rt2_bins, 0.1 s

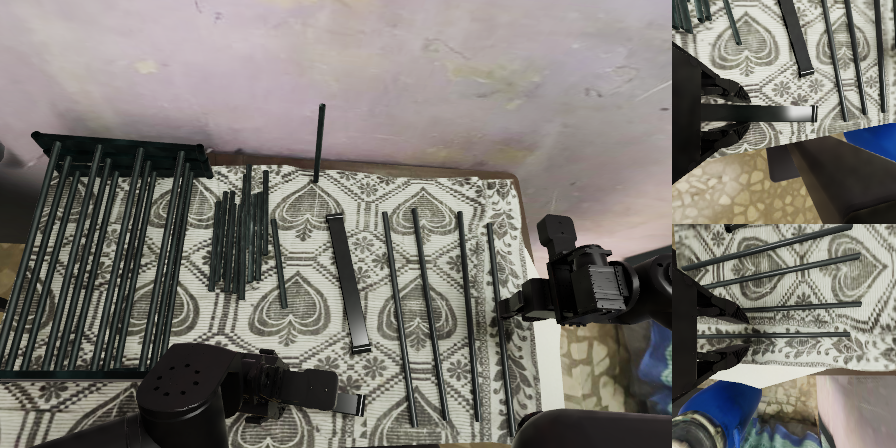R 315 -216 73, 0 0 -100, -4 -100 0, 37. L 174 217 52, -5 -26 -97, -99 14 1, 35. Camera 141 214 853, 40 -10 -91, 0 -99 12

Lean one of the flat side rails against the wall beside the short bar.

0 128 128 128 128 128 128 153 129 127 129 128 127 129 255
